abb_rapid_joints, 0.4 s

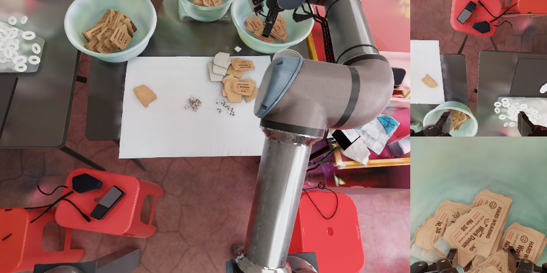R joints 79 -27 40 -103 -90 -81, 868 -336 16, 0 0 -100, -94 33 0, 67. L joints 73 -126 113 -102 -81 -15, 374 373 418, 45 2 -89, -2 100 1, 87. Camera 178 -44 768, 32 -5 -95, -3 -100 4
T_ROB_R: MoveAbsJ [79.2,-27.0,40.2,-102.7,-90.5,-80.8], vmax, fine, tool0;
T_ROB_R: g_MoveTo 66.6;
T_ROB_L: MoveAbsJ [73.1,-125.7,112.5,-101.9,-81.2,-15.5], vmax, fine, tool0;
T_ROB_L: g_MoveTo 87.2;

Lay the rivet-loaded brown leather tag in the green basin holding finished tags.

T_ROB_R: MoveAbsJ [79.2,-28.7,37.7,-98.8,-90.5,-80.8], vmax, fine, tool0;
T_ROB_R: g_MoveTo 66.4;
T_ROB_L: g_MoveTo 87.3;
